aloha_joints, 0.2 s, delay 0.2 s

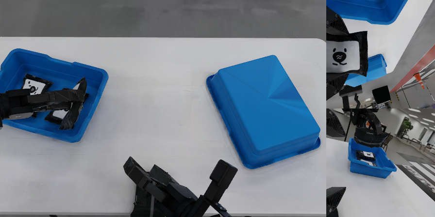R joints 10 -37 43 -129 -80 1 -22, 344 45 160, 67 67 -33, 11 -53 -84, 89. L joints -29 57 -27 -85 104 58 -14, 492 206 182, 39 -81 -43, -19 -53 83, 70. Camera 129 -21 845, 46 2 -89, 5 -100 0
[-0.498, 0.990, -0.469, -1.483, 1.807, 1.016, -0.242, 0.65, 0.180, -0.651, 0.743, -2.257, -1.396, 0.011, -0.389, 0.84]

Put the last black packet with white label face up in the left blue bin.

[-0.620, 0.991, -0.517, -1.431, 1.690, 1.075, -0.201, 0.27, 0.198, -0.628, 0.769, -2.308, -1.275, 0.080, -0.578, 0.85]
